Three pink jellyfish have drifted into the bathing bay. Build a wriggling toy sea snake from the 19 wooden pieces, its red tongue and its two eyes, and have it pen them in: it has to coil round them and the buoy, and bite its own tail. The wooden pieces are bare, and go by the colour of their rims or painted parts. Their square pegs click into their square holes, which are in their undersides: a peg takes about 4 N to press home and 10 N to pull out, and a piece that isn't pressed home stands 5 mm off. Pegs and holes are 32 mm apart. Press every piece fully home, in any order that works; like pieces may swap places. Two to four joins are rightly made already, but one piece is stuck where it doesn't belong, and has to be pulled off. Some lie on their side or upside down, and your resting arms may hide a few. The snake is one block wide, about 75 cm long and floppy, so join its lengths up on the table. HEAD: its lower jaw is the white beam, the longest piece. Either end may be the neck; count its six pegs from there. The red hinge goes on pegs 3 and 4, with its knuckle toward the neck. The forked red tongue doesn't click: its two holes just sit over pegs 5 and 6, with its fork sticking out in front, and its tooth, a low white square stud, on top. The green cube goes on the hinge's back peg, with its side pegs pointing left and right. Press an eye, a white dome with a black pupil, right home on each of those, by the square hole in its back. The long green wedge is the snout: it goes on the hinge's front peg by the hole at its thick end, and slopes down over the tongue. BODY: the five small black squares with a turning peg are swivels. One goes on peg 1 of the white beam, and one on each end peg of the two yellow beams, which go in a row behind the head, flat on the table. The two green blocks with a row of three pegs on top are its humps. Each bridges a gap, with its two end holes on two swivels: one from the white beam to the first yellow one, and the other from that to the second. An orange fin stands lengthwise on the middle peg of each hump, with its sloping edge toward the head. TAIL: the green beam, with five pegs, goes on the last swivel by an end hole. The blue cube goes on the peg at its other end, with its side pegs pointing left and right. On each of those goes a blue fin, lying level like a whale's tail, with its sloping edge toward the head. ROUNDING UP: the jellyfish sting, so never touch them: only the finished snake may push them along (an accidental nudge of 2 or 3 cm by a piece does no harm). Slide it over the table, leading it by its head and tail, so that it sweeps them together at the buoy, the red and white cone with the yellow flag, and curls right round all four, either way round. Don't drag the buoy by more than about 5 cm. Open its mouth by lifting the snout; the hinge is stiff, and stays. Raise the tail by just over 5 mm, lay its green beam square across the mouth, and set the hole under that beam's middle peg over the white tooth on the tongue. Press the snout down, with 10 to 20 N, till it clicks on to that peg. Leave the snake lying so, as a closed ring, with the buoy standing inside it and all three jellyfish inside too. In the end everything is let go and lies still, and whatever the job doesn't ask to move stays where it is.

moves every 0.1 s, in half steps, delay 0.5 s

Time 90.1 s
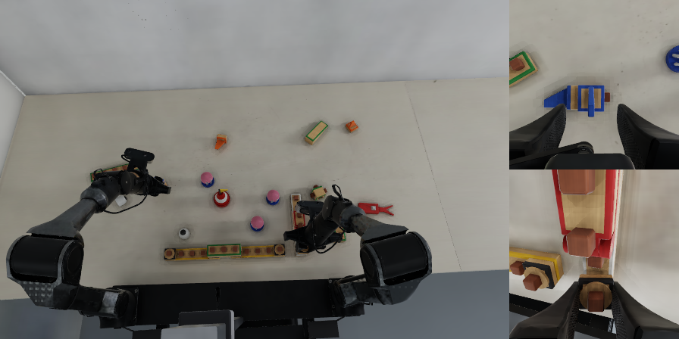C566 R543742300475594477597526503031 L430733345511594533596498474051

R498506500521502483490
R500506502525502480490
R502506504530504476490
R502506504532504474490
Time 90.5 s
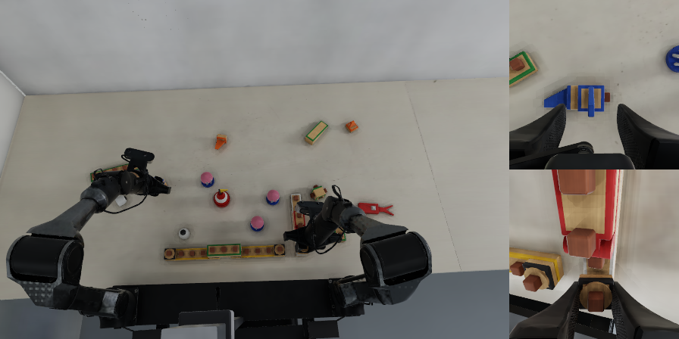C566 R543742300475594477597526502031 L430733345511594533596498474051

R504506506534502474490
R504504506534502476490
R504506506521502487490
R504510506508504497490
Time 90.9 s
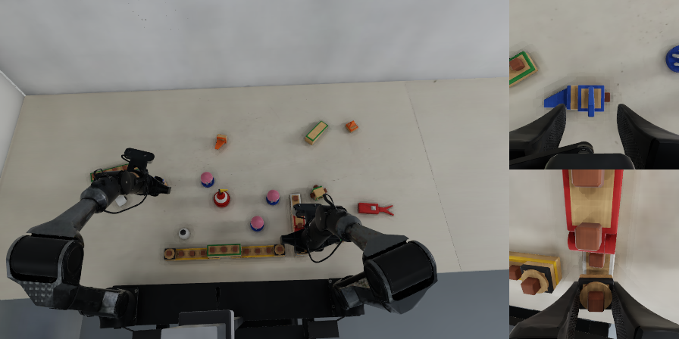C566 R542743299484598487598517505031 L430733345511594533596498474051

R506510500500502500490
R508510495496502498490
R508508495
R509508491
